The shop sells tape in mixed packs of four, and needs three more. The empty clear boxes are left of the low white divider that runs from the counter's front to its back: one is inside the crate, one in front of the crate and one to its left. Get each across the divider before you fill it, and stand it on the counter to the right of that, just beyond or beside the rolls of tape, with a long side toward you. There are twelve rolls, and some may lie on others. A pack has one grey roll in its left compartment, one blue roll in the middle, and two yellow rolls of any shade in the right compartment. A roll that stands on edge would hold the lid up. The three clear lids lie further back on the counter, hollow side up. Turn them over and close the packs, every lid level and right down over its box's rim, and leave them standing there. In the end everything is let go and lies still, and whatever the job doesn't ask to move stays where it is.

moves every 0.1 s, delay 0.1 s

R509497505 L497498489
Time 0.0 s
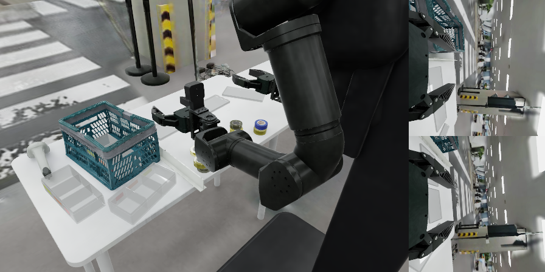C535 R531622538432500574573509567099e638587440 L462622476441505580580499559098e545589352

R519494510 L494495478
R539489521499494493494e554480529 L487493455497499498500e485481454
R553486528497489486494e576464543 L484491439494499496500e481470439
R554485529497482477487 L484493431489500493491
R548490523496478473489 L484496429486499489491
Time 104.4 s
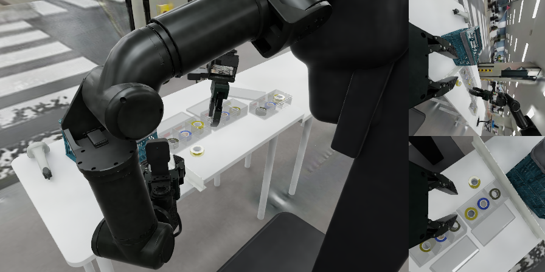C535 R502662495482598501497499600067e573547517 L467635414485526595599500515061e470548338

R467511437499515500500
R476509451498511500500
R485507467499507499500
R493504487500504499500
R498502494
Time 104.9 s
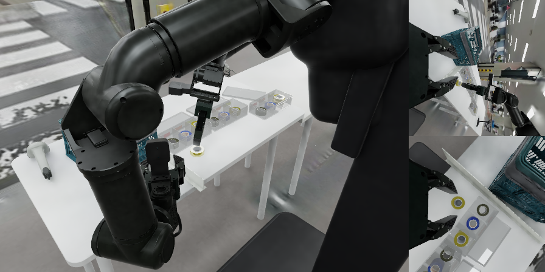C535 R490665474483598503514500599071e563556505 L467635414485526595599500515061e470548338

R501502501
hold
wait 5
R500510500
R500521500
R502527500
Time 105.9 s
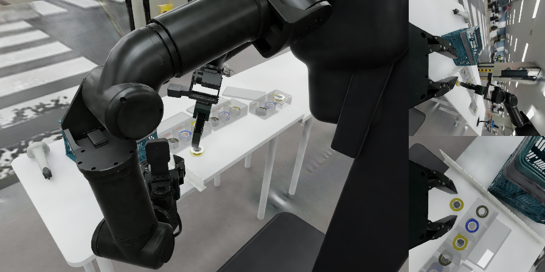C535 R490669474482598502515500599071e562558503 L467635414485526595599500515061e470548338

R503528500
R502516501501500500469
R503505501501500500469
R500499500500500500475
R500499500500500500486
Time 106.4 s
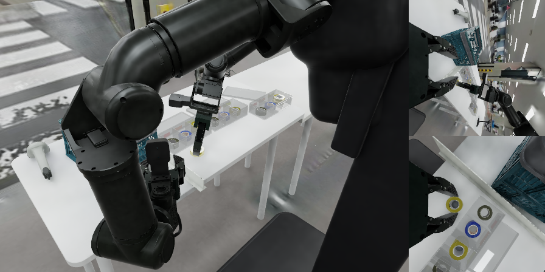C535 R491676474482598503515500599055e561560500 L467635414485526595599500515061e470548338

R500499500500500500486
R500499500500500500486
R500490500
R500480500
R506465514500496500490
R513456526500492500490
R520463548501489501490
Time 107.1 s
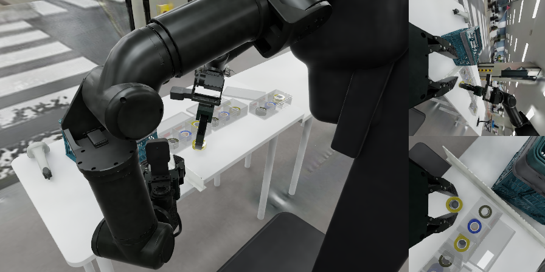C535 R495665479484599502510500599055e566555508 L467635414485526595599500515061e470548338

R527475555500486501490
R534489564501485500490
R534495563501484500490
R536497562501484500490
R537497562502485500490
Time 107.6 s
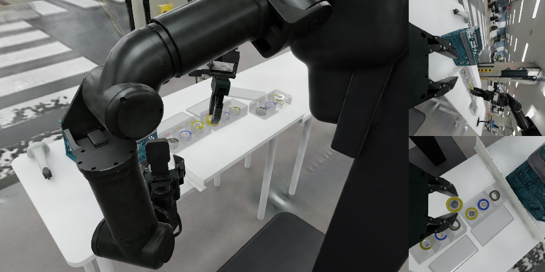C535 R510658508482598496482501598055e580541524 L467635414485526595599500515061e470548338

R536497562501485499490
R536498562501485499490
R536499563501485500490
R538501563501485499490
R531508551501489499490
